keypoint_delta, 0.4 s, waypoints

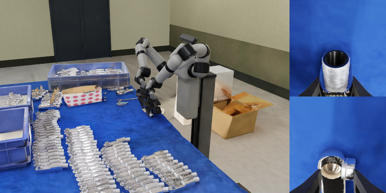R 2 746 1846, 4 99 -9, 93 -1 37, 32. L 34 757 1758, -10 96 26, -92 1 -40, 28. Camera 780, 0 34 94, 100 0 0

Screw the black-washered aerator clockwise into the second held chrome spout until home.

R500500500504500502496500498 L480500485511500506488500496
